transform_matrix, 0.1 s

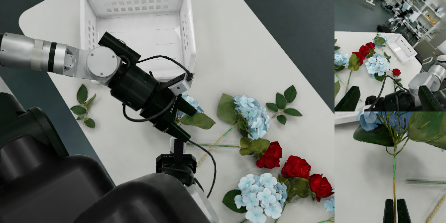R 247 115 83, 31 55 -77, 82 -57 -8, 3. L 292 136 333, 38 -86 -33, -61 -51 60, 86. Camera 143 4 1174, 15 21 -97, 81 -58 0
right matrix: 0.484 0.818 0.312 0.247 0.606 -0.570 0.554 0.115 0.631 -0.080 -0.772 0.083; gripper: 0.003
left matrix: 0.690 -0.614 0.384 0.292 0.028 -0.507 -0.862 0.136 0.723 0.605 -0.333 0.333; gripper: 0.086

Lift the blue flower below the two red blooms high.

right matrix: 0.553 0.774 0.308 0.251 0.500 -0.604 0.620 0.116 0.666 -0.189 -0.722 0.092; gripper: 0.000
